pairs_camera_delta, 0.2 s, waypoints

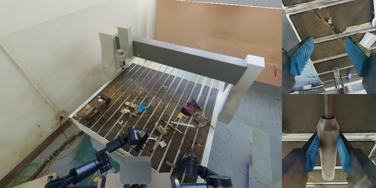R 290 612 1086, -16 60 78, -51 63 -59, 23. L 31 457 1117, 32 67 67, 62 -68 39, 43. Camera 1257, -3 -69 -72

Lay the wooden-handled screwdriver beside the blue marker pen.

R: position x=+0 y=+13 z=+13 rotation rx=-0.3 ry=+0.1 rz=-0.3 grip=-23 | L: position x=+0 y=+1 z=+0 rotation rx=+0.0 ry=+0.1 rz=+0.1 grip=-1
